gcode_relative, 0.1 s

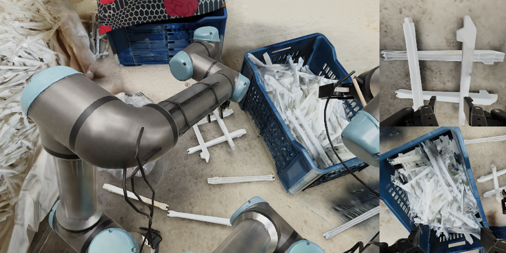R 371 -298 412, 47 -2 -88, -1 100 -2, 88. L 477 -13 95, -39 -17 -91, 39 -92 0, 44. Camera -31 46 963, 47 3 -88, 6 -100 0

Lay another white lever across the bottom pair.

T1 G91 G1 X0.0 Y0.0 Z0.0 A0.0 B0.0 C0.0 S83.2
T2 G91 G1 X-5.7 Y19.3 Z17.8 A0.0 B0.0 C0.0 S43.5
